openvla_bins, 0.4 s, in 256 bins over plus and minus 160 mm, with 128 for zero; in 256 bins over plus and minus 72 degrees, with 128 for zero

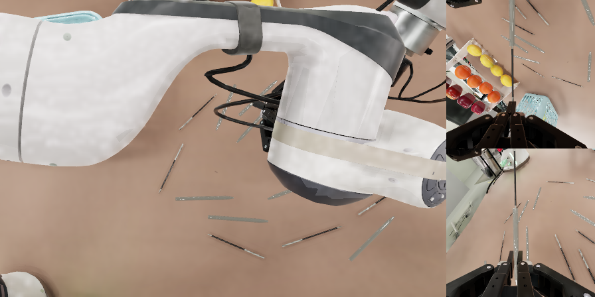R 215 -37 770, -45 78 42, -25 -57 78, 8. L 65 -72 684, -40 -27 88, -34 93 13, 2. Camera 851, -12 -40 -91

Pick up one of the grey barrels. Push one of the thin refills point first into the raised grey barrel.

118 125 122 128 128 127 0 128 128 128 128 128 128 2
